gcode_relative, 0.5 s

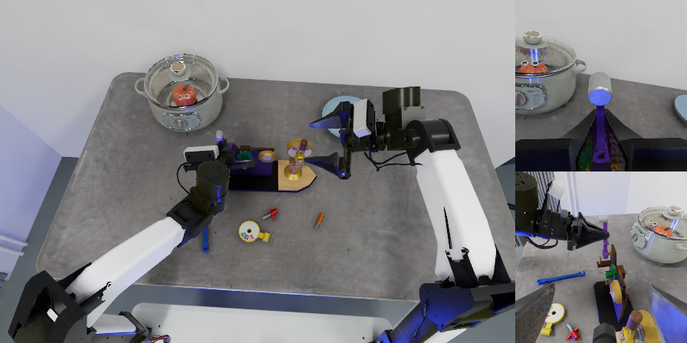R 405 -83 313, 13 90 -42, 99 -15 -2, 87. L 443 119 229, 96 -2 -26, 2 -98 18, 7. Camera 67 23 820, 46 1 -89, 5 -100 1

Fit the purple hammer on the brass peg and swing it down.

T1 G91 G1 X0.0 Y0.0 Z0.0 A0.0 B0.0 C0.0 S88.2
T2 G91 G1 X10.8 Y0.2 Z-0.4 A0.0 B0.0 C0.0 S0.0
